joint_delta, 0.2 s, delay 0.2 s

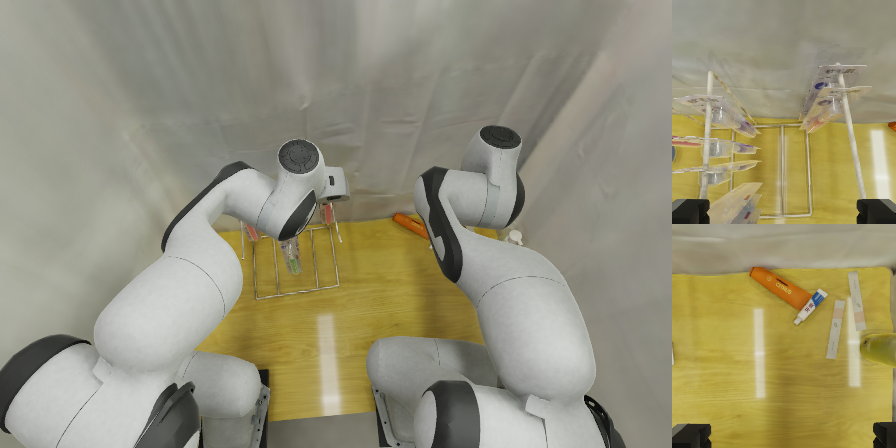R joints -7 -36 -11 -152 -8 116 31, 329 -348 347, -2 0 -100, 3 -100 0, 78. L joints -11 -25 -21 -146 1 136 9, 390 7 351, 26 2 -96, 8 -100 0, 74. Camera -91 -42 1126, 48 -2 -88, -5 -100 -1

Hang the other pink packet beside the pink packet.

L536628459618570508425499
